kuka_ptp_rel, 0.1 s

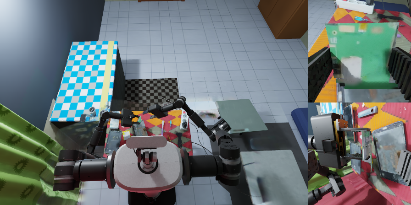R joints -55 75 49 -96 70 73 51, 451 7 180, 3 79 -62, -7 -62 -79, 80. L joints -96 -92 114 -108 -54 82 51, 445 85 107, 0 -88 -48, -100 -5 9, 56. Camera -159 -18 1426, 50 -2 -86, -4 -100 0

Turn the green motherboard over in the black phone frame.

R: PTP_REL {A1 1.49, A2 0.15, A3 -1.03, A4 -0.60, A5 -1.92, A6 2.12, A7 2.88}
L: PTP_REL {A1 -0.32, A2 -0.12, A3 2.41, A4 -0.86, A5 4.03, A6 1.21, A7 -3.41}
L: GRIP(15.3)
